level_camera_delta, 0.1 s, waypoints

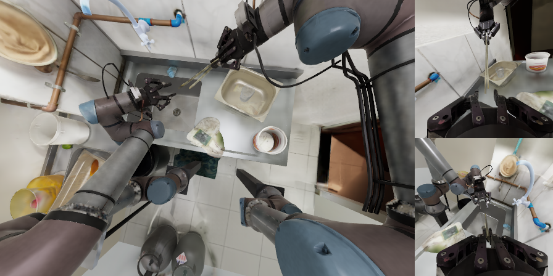R -1 390 316, -73 68 -3, -22 -19 96, 9. L -204 496 280, 75 45 49, 36 35 -86, 42. Camera 773, -7 99 11, 100 7 0

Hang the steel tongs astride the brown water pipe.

R500501501500500499491 L502501502500500500487
